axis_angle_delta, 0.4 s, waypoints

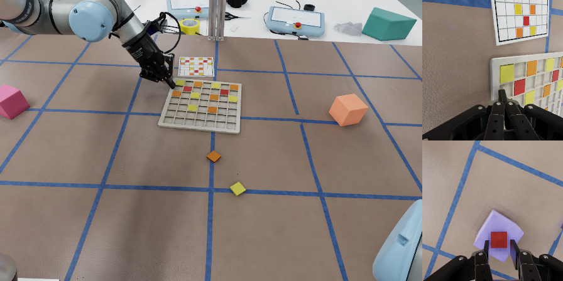R 411 -596 88, 1 0 -100, 39 -92 0, 33. L 670 129 20, -4 -54 -84, -7 -83 55, 0. Camera 14 7 500, 67 -1 -75, 3 -100 3

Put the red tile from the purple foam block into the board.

right position: 0.0 0.1 -1.5; rotation: 0.62 0.34 -0.70 0.3; gripper: 3.3
left position: -0.1 0.1 -0.3; rotation: 0.50 0.86 0.10 0.5; gripper: 0.0
